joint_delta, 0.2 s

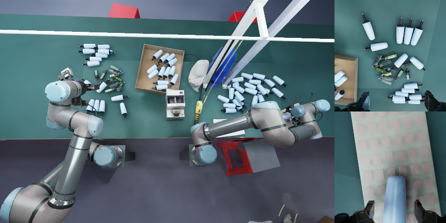R joints 12 -48 73 -116 -90 -182, 282 -1021 54, 0 -1 -100, -97 -24 0, 66. L joints 72 -125 113 -103 -81 -16, 378 381 409, 47 1 -88, -1 100 1, 87. Camera -5 1 1297, 26 -6 -96, -2 -100 6

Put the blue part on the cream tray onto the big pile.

R500505504493500500501
